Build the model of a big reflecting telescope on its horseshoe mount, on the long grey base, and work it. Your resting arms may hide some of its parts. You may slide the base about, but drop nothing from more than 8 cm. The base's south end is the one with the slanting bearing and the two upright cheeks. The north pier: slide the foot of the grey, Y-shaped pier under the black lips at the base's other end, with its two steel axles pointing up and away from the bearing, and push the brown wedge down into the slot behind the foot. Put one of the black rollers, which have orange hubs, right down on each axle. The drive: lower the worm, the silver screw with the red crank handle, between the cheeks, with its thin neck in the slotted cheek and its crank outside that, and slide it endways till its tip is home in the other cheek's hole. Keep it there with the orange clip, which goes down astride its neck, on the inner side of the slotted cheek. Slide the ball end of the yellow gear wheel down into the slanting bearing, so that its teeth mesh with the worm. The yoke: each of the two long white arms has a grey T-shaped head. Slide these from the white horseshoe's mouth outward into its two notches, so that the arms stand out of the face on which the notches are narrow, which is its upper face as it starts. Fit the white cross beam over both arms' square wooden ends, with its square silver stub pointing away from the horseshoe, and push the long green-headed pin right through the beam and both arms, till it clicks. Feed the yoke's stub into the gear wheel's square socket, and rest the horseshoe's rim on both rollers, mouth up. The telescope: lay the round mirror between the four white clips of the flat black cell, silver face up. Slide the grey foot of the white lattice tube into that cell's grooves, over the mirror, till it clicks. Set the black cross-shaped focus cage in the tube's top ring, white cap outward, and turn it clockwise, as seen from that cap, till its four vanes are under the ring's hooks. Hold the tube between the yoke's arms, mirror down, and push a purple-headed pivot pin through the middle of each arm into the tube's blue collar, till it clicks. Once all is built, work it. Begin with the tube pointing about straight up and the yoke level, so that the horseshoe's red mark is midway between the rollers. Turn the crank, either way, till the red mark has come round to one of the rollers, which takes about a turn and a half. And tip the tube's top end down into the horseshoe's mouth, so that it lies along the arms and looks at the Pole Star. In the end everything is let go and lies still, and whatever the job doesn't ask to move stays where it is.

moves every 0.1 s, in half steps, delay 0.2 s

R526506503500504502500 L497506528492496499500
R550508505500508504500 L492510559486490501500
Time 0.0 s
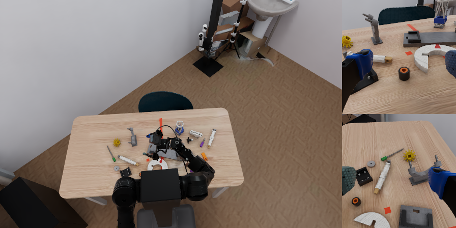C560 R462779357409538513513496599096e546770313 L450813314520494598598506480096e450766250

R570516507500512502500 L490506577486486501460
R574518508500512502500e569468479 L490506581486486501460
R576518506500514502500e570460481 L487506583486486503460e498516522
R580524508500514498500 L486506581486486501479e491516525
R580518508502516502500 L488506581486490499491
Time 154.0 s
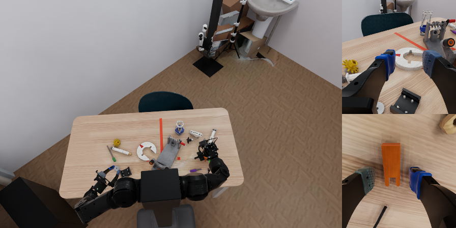C560 R556837356500600498593501537046e560763308 L422794329557500582582499443037e407747268

R500500500500498500460
R500500500500500500468
R500500500502500500482
R500500500500500500482
R502500500500500500482
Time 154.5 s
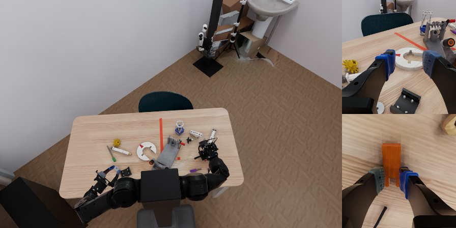C560 R556837356499600499593501537019e560763308 L422794329557500582582499443037e406746268

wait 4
R502482498 L527500513492502501500
R500462498 L556498526482504502500
R488460501507494507490 L571492529476506502494
R480470498515492512490 L570490527474506503494
R477482494513492511490 L558492522478506504500
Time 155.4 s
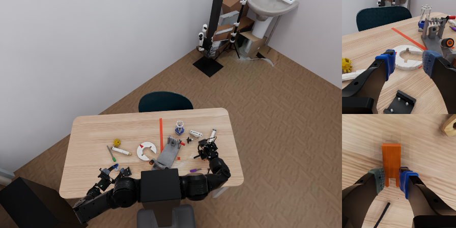C560 R554832356497600501592502539019e562762307 L430795333558510581582494443036e405743268

R463478490515490514490 L558490526476506504500
R446468495518488520490 L561492530471504505500
R454472493514490516490 L552486525479504504500
R456476494515490514490 L553482528481504506500
R444472494518490518490 L559486534475504508500
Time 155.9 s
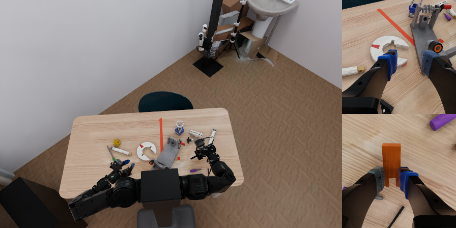C560 R543826356483597514587509548020e566759301 L444794338560531574580483442032e403738270

R450476495514492518490 L553478532483506504500
R450478493514492516490 L553478536483504504500
R444474494520490518490 L561482536475504506500
R450476495516490516490 L557474534484504500500
R454480493515490514490 L556470540486504501500
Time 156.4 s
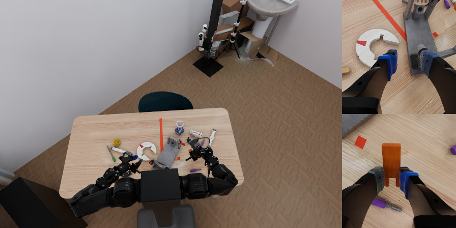C560 R530820357466590527582514556020e568759297 L456794344558554561580476445032e403742274

R446476496520490518490 L562476543478504502500
R452478495516490516490 L556470538486506499500
R454480495514490516490 L558464544488504497500
R444476498520488518490 L562472543480502500500
R448478497516490516490 L560470538484504496500
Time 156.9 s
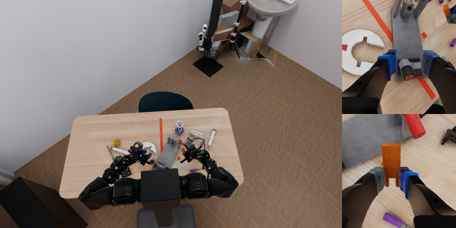C560 R520815357454581537575514564020e568759295 L467791351557566548580469448032e408754284

R444478496516490518490 L552470538490502497500
R434472499520486522490 L547480533490498499500
R448478497514490518490 L538482524
R448474499514490518490 L521486512
R441468504518488518490 L506494505
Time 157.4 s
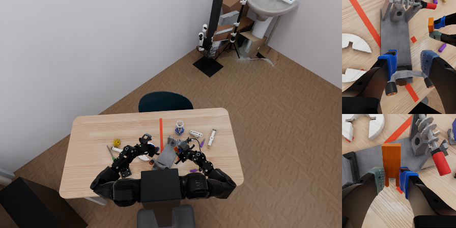C560 R506810357439566543567514573020e565762294 L479786357558571539579461452032e415761296

R445470502514490518490 Le510508501
R453470507514492516490 Le510510501
R459472510513492513490 L502498502
R461474508511494513490 L502502498
R469478509509496511490
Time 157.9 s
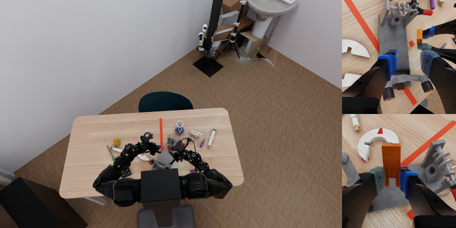C560 R495803359428553545559512580020e562765295 L479785358558571540579462452032e417762298

R475484506507496509490
R479488506507496507490
R483488504505498507490
R483488504505498507490
R483488504506498505490
